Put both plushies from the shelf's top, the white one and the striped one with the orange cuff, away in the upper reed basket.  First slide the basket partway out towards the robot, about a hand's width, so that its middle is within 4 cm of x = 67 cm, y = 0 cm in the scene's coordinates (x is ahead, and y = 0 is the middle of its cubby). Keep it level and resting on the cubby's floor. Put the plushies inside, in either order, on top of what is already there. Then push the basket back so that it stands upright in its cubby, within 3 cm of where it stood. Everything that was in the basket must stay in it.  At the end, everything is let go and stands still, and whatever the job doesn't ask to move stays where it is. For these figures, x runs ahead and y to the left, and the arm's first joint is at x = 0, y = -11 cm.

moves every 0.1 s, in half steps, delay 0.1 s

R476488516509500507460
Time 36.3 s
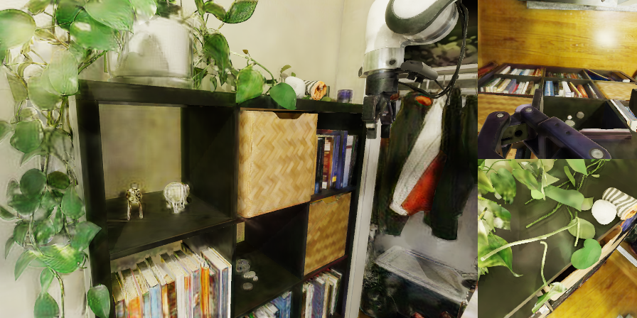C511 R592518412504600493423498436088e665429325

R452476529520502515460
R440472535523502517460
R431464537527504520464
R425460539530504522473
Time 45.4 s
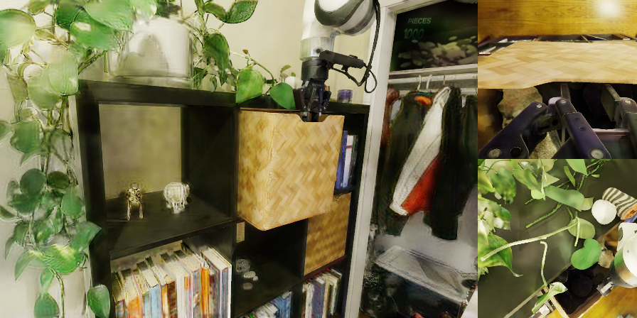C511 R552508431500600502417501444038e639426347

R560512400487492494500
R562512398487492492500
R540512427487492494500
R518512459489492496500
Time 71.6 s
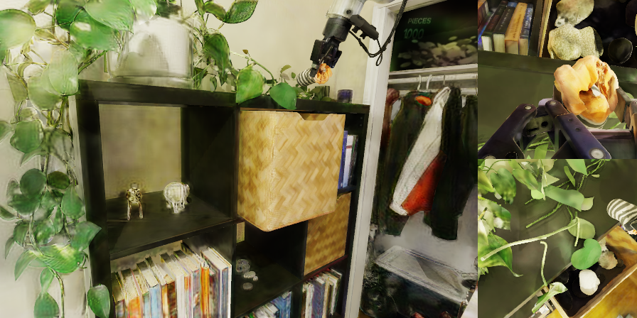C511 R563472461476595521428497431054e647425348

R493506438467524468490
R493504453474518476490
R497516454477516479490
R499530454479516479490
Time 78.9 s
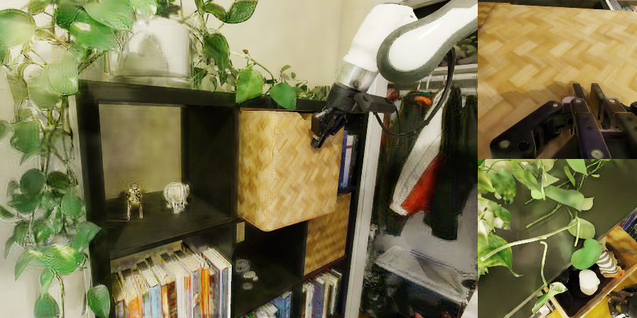C511 R554523424472590535419497442014e656427330

R472490555506498497500
R464484568506498497500
R459480579506498497500
R454476586508498499500
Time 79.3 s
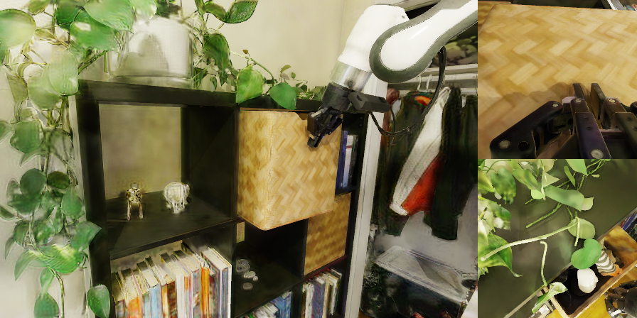C511 R552522427473590534419498442014e654426332

R452474588508498499500
R452472588508498499500
R452472588508496499500
R452470586508496499500
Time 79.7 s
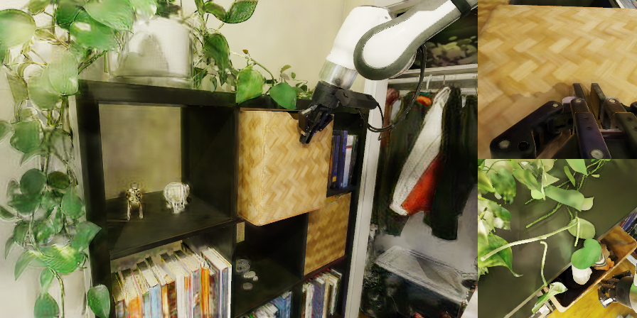C511 R548520434474590534418498443014e649425338

R452468586508496501500
R452468586508496501500
R454468588508496501500
R455468590508496499500
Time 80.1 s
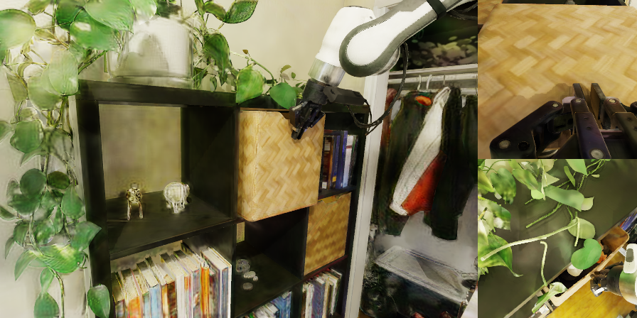C511 R543518441474590534418497443014e644425345

R457468589508494499500
R480472556508494499500
R505476521508494499500
R523474493508496499540
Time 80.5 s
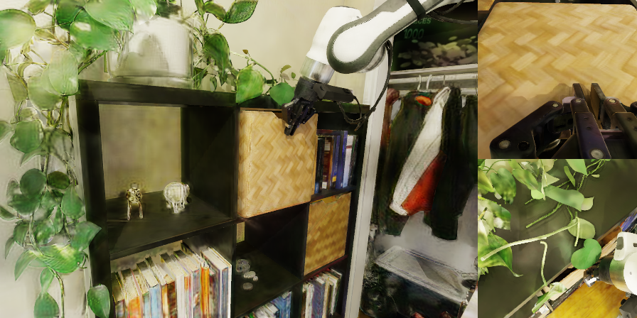C511 R539516447474590534418498443014e641425348

R535468477508496499540
R537472474508496499540
R543468465506496497540
R546464459504496497540
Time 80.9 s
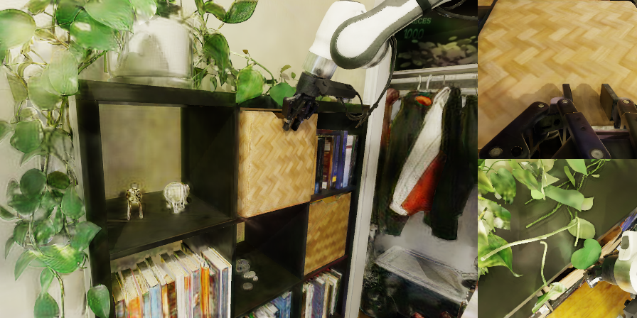C511 R540512446473589536418498443040e643425346

R544464457504496497540
R540464458501494496534
R537474462501494496525
R532484469501496496516
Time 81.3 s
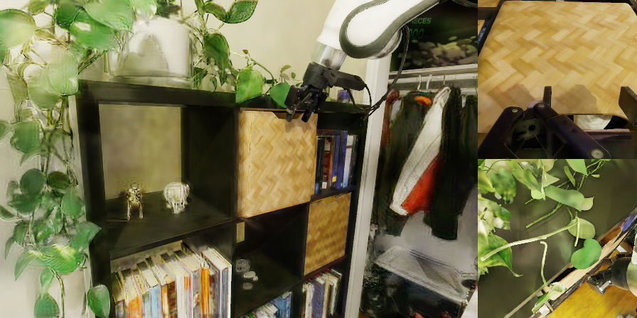C511 R544506442472589537418498443076e647425340

R527494476501496496507
R521502481
R520506483
R518506485
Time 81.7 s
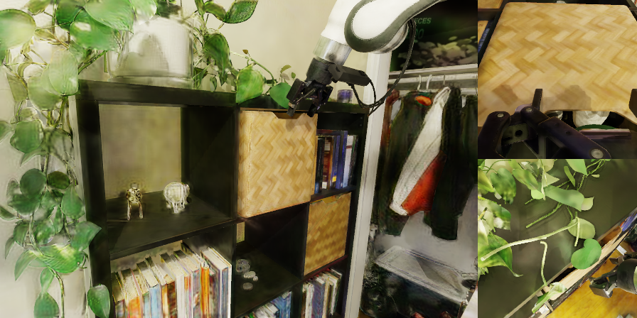C511 R545504441473589537418499443088e649425338

R518506485
R516504486
R514502488
R511500490
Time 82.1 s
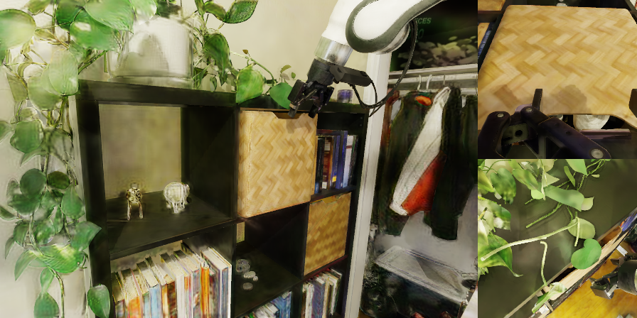C511 R546505440473589537419500442088e649425337

R507500495
hold
hold
hold
